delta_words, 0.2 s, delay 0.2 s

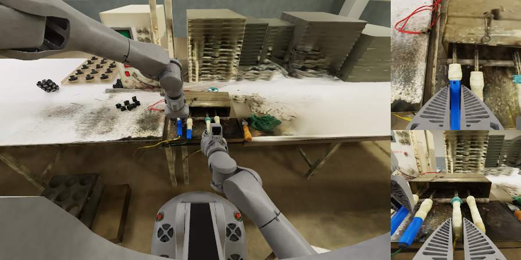R 68 514 560, -3 38 92, 100 0 3, 22. L -81 512 617, -1 93 37, 100 0 4, 22. Camera 544, 0 67 75, 100 0 0

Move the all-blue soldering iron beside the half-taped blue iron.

R down 7 tipaway 0 close 22 L down 8 near 2 cw 1 close 22
